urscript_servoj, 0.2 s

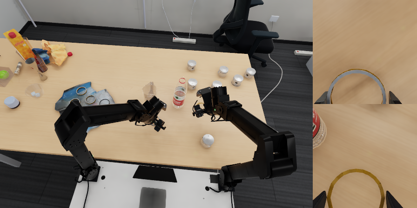R joints 15 79 48 -20 -3 -10, 341 -210 75, 53 21 -82, 40 -92 2, 58. L joints -48 95 59 -28 -7 -11, 265 34 44, 35 -24 -91, -58 -81 0, 58. Camera -158 1 867, 54 3 -84, 6 -100 1
servoj([0.2591, 1.3874, 0.8296, -0.3510, -0.0593, -0.1776]) # right
rq_move(86) # right
servoj([-0.8401, 1.6619, 1.0307, -0.4843, -0.1242, -0.1970]) # left
rq_move(87) # left

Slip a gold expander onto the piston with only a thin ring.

servoj([0.1743, 1.4237, 0.8916, -0.3388, -0.0685, -0.1911]) # right
rq_move(122) # right
servoj([-0.8654, 1.7086, 1.0779, -0.4847, -0.1138, -0.1730]) # left
rq_move(124) # left
